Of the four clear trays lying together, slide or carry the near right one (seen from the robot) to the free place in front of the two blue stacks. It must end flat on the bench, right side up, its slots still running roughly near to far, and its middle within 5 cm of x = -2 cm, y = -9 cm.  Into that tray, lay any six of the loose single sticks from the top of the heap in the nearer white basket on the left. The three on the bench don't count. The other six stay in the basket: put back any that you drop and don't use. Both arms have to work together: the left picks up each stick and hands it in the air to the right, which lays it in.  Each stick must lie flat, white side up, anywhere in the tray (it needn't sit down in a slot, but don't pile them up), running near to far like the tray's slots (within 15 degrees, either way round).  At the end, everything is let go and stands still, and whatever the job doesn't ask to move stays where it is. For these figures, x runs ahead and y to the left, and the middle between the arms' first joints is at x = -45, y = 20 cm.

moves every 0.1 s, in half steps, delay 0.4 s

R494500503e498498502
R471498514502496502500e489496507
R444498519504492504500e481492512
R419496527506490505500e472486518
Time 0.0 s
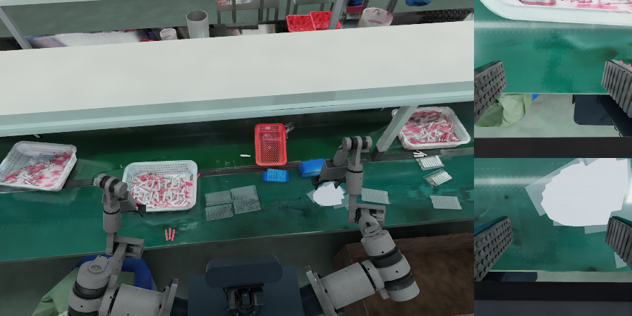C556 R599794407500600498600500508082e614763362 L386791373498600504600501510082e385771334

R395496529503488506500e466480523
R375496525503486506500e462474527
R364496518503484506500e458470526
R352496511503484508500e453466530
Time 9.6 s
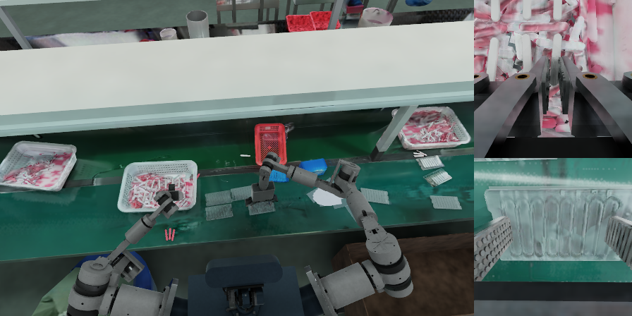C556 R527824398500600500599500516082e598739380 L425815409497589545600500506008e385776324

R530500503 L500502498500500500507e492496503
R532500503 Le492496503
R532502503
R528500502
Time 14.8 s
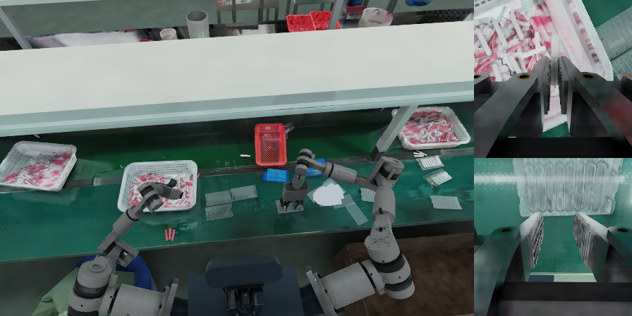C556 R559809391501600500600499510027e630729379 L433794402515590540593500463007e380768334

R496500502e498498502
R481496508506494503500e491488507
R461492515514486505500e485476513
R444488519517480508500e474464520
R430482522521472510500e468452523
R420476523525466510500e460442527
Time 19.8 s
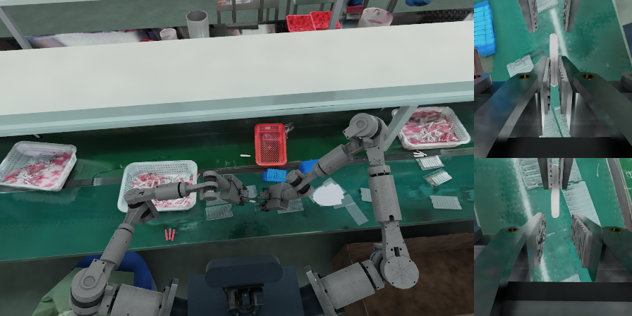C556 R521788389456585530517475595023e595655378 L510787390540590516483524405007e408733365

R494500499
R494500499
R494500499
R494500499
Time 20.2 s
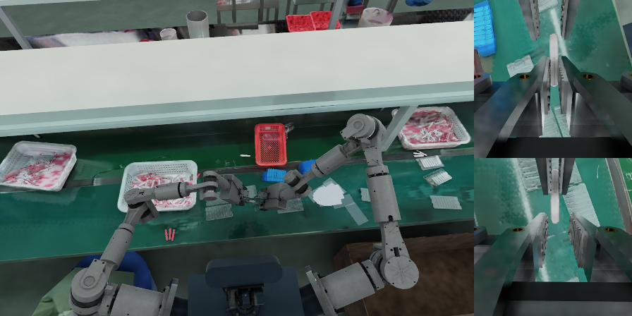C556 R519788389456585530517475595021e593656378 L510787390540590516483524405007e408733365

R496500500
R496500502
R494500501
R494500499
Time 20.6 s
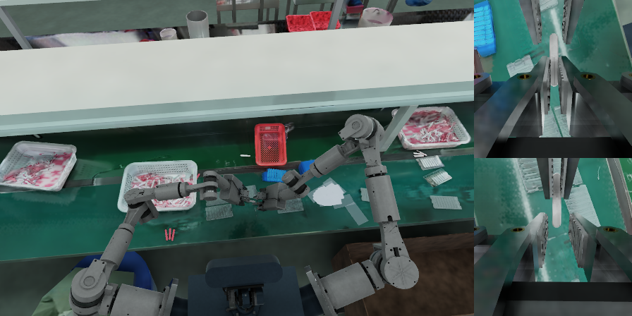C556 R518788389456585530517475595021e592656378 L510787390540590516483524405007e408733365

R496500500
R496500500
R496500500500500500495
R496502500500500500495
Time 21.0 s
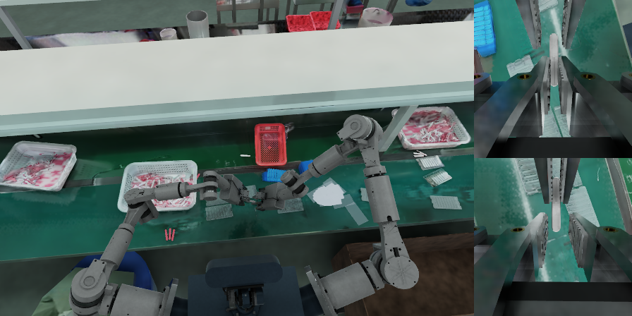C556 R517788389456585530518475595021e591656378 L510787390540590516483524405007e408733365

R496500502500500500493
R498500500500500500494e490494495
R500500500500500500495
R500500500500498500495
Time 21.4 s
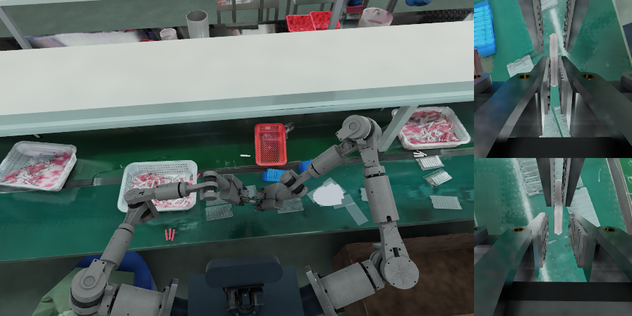C556 R516788389456585530518475595018e590656378 L510787390540590516483524405007e408733365

R500498500500500500495
R500498500500500500495
R500500500500500500495
R500500502500500500495
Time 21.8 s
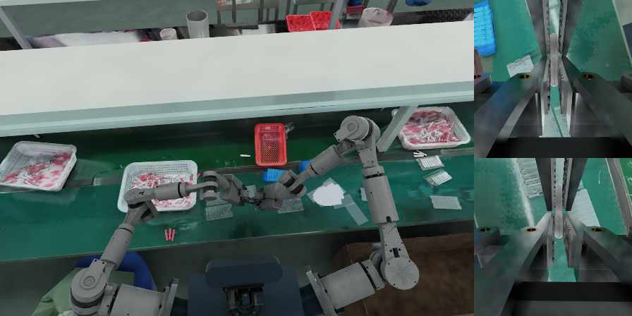C556 R516788389456585530518476595008e589655378 L510787390540590516483524405007e408733365

R500500500500500500495
R500500500500500500507
L500500500500500500516
L500500500500500500516
R508492499 L492492501500500500512
R518484498 L484484503
R520480498 L482480502
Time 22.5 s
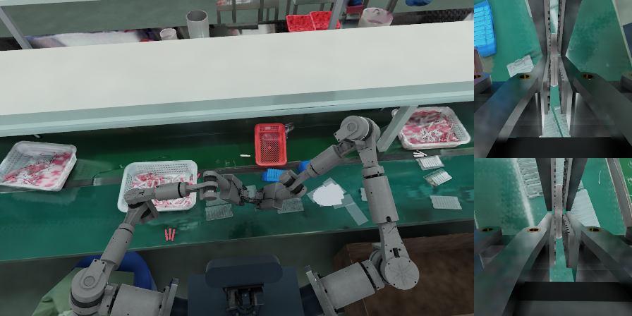C556 R516788389456585530518476595006e589655377 L510787390540590516483524405009e408733365

R518482498 L482482504
R510490499 L490490503
R502498500 L498496502
hold
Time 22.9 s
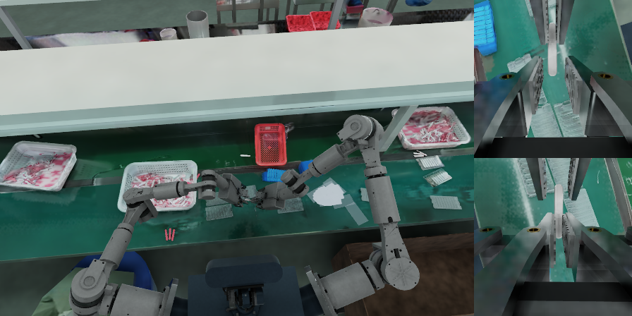C556 R518786389456585530517476595007e590653377 L508785390540590516482524405021e407733365

hold
hold
R506504503498506500500e504506504
R519518512494520503500e515522513
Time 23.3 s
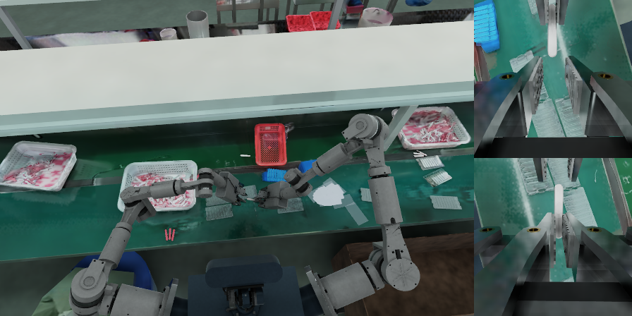C556 R519784389456585530517476595007e593651376 L506783390540590516482524405021e405732366

R536534525488540505500e530544527
R556552531481556506500e545564534
R573564532477568508500e555576535
R598576533477578506500e566584532
R614580528478582504500e570588526
R621580517480580502500e571586516
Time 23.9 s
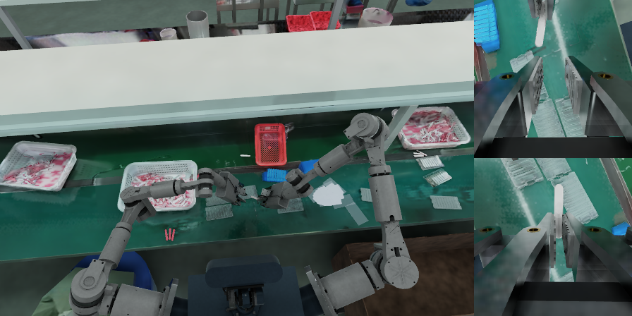C556 R525789392460586533538483591007e597657379 L506783390540590516482524405021e405732366

R624572511486576501500e568578508
R612562500488564499500e560566503
R589546494492546499500e546546498
R554528497496530500500e528528498
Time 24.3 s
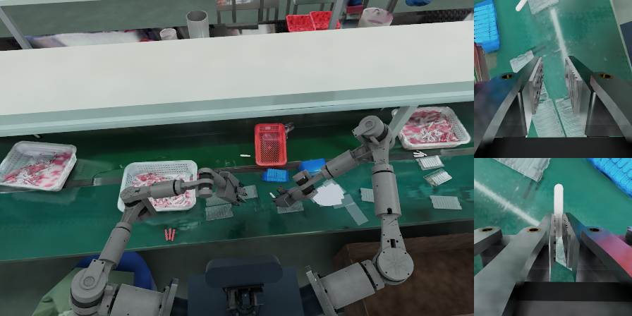C556 R547804399478590538583497555007e610674385 L506783390540590516482524405021e405732366

R520510498498510498500e510512499
R504502498
hold
hold
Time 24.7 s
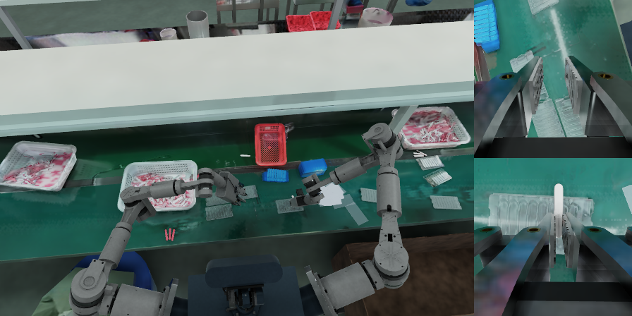C556 R568816400495593537599500515007e621686386 L506783390540590516482524405021e405732366

hold
L496500502500496500500e498506498
L487500511500486498500e497518492
L476500524498474496500e491536485
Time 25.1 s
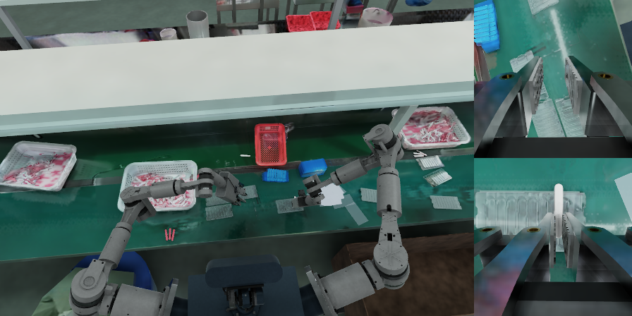C556 R570817399496593537599499513007e622688386 L506783390540590516482524405021e405732365

L459500535499462494500e488550477
L444500543497450490500e483562468
L423504550495436488500e482572458
L397508553493426485500e480580450
L375514549491420483500e479580442
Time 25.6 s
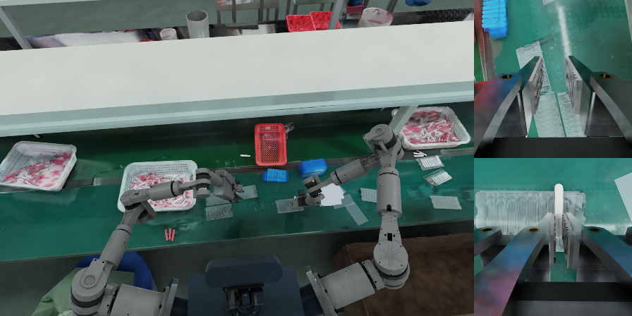C556 R570817399496593537599499513007e622688386 L502782395539590522497525403021e404737363

L352522543489410483500e479578436
L335532528489406483500e482574432
L329538509489408485500e482568430
L326544489489412487500e486560433
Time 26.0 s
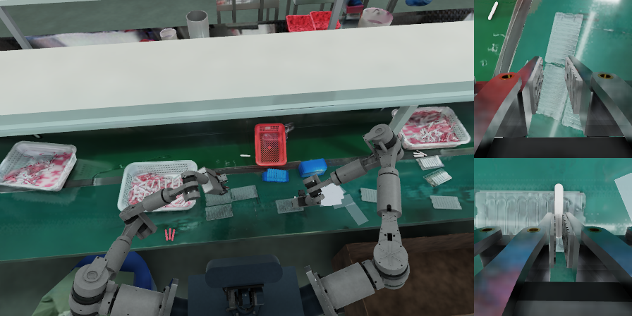C556 R570817399496593537599499513007e622688386 L478782408530587539555518418021e400753353

L340542474489420489500e487550437
L365538464491432491500e491540447
L398530467495448494500e493528459
L444520477496470498500e496516476
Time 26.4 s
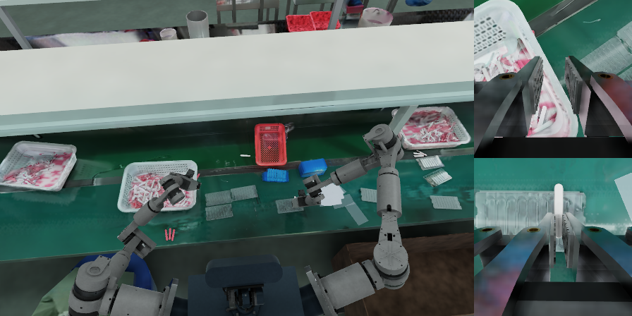C556 R570817399496593537599499513007e622688386 L441789412509588547596505473021e396767340

L481508490498490500500e499504492
hold
hold
hold
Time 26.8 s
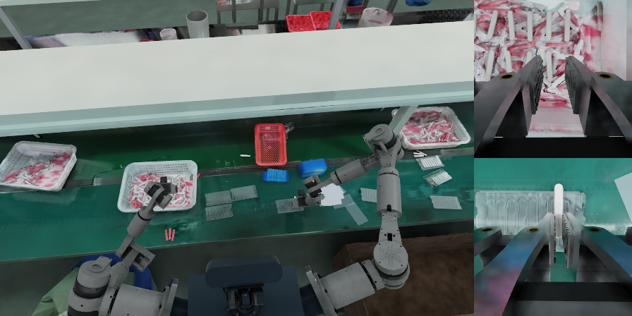C556 R570817399496593537599499513007e622688386 L420796406495590543599500510021e394774331

hold
R502506496 L502512502
R505512492498502500500 L504524504
R505512494 L502522502
R502506498 L502524502e481500492
L502526504e477500492
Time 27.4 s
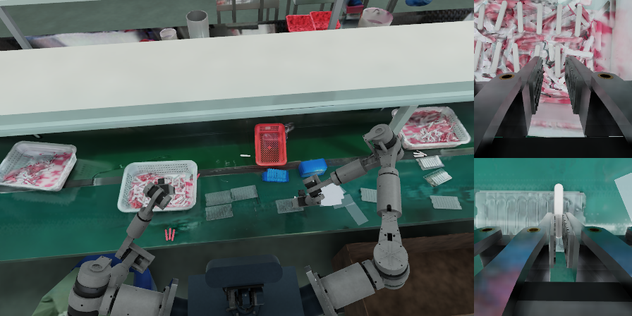C556 R570817399496593537599499513007e622688386 L418797406495590543599500513021e394775329

L500524502
R500500500500500500514 L500524502
R500500500500500500513e490490501 L502526502
R500500500500500500510e488488501 L502524502
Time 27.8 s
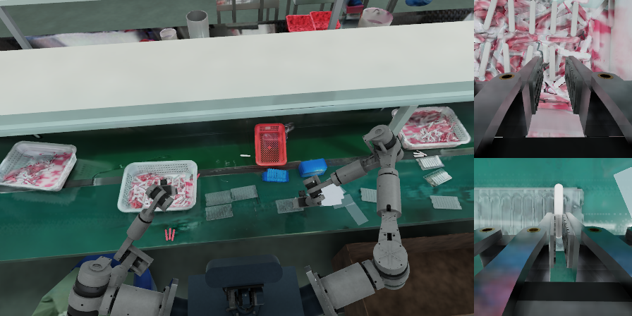C556 R571818399496593537599499512007e622689386 L420802407495590543599500513021e393776327

R498488498500498500509 L502524502e482498496
R492478499500496500508 L500526504e478498496
R490476499502494500507 L496524504
R484482499502490498500 L500522502
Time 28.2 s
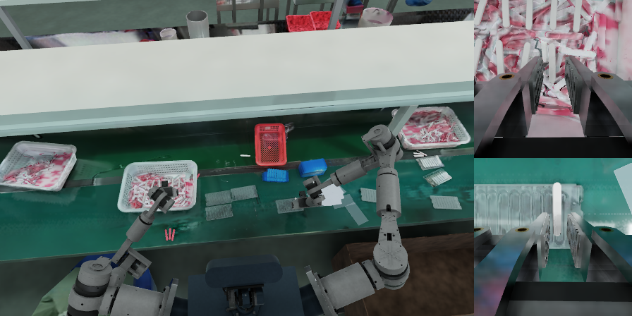C556 R571819398497593536599499512017e622688386 L420806407495590543599500513021e391776325

R478488496502486496500e470478503 L500522502
R474488496502486498500 L500524502
R474488496502484498500 L500520500
R478488498502484498500 L498512500e486496499
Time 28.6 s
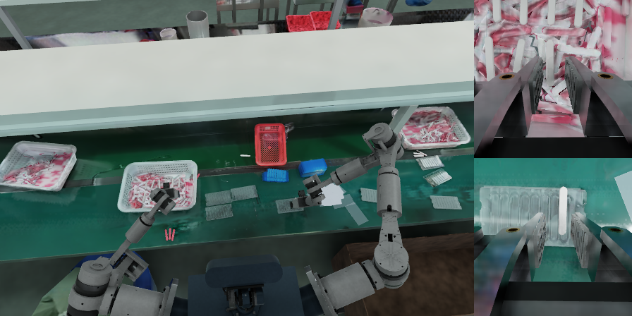C556 R569814398495593537599498517025e620685386 L420812408495590543599500512021e388777324

R476488496502486498500 L498506500500500500495e484494503
R476488496502486498500e466478501 L498502500500500500495
R474490494502484498500e464476501 L500502498498500500493
R476488496502484496500 L500502498498500500494
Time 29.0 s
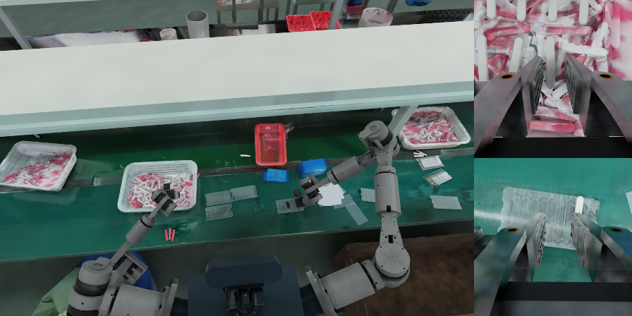C556 R563812398493592538596496528025e615682386 L420815410495590544599500513021e387777323

R476488496502486496500 L500502498500500500495
R474488496502486498500 L500502498500500500495
R474488496502484498500 L500502498500500500495
R478488496504486498500 L502502498500500500495
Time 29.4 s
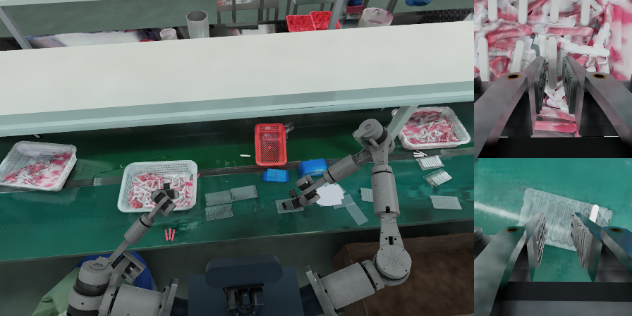C556 R559810397490592538593494537025e611679386 L419815410494590544599500513014e386777323

R478488496504486498500 L502490498498500500495
R476488494502484498500 L500478498498500500495e493490515
R476488496502484498500e468476493 L500474500500500498495e493490515
R476488496502486498500e468476493 L500476500500500500507
